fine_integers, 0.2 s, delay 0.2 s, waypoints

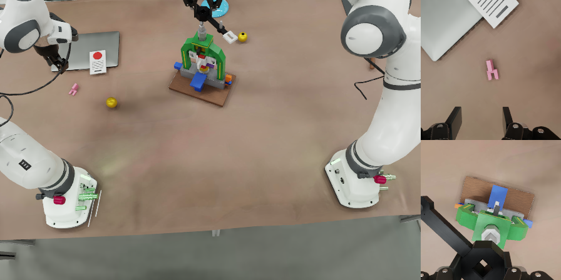R 460 -3 364, 0 0 -100, 17 99 0, 47. L 410 558 198, 9 22 -97, -59 -77 -23, 49. Camera -315 14 1057, 41 -2 -91, -6 -100 -1
46033,-320,36360,2617,31268,73,4738,41023,55773,19840,-27507,9205,-179,4941

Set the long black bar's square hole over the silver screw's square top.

45471,316,36160,2644,31274,47,680,41102,55842,19768,-27524,9236,-218,4961
